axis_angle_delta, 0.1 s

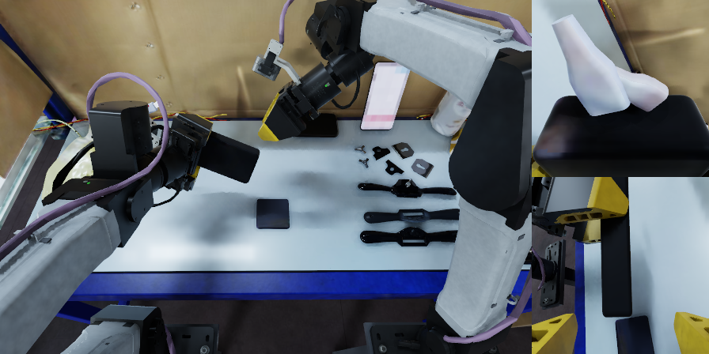R 331 40 176, -24 76 -60, 86 -11 -49, 64. L 317 162 138, 76 -34 -55, 43 -36 83, 66. Camera -20 46 562, 54 -1 -84, -1 -100 0

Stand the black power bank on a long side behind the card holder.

right position: -0.4 0.9 -0.5; rotation: 0.20 -0.92 -0.34 0.6; gripper: 6.3
left gripper: 5.1
